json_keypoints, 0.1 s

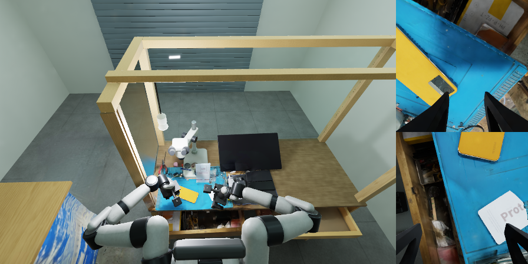R 348 -73 95, 10 41 -91, 98 -20 2, 89. L 375 173 94, -1 0 -100, -49 87 0, 38. Camera -107 33 1132, 69 -2 -72, -2 -100 0
{"right": {"points": [336.5, -121.7, 203.9, 294.8, -62.2, 94.0, 401.4, -83.7, 95.7]}, "left": {"points": [377.0, 173.4, 214.5, 361.3, 198.3, 94.6, 389.5, 147.9, 94.4]}}

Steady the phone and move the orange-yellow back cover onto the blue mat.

{"right": {"points": [339.9, -112.4, 195.5, 301.8, -46.2, 88.2, 407.8, -70.6, 90.6]}, "left": {"points": [386.1, 172.3, 212.3, 370.0, 196.6, 92.3, 401.1, 147.2, 92.3]}}
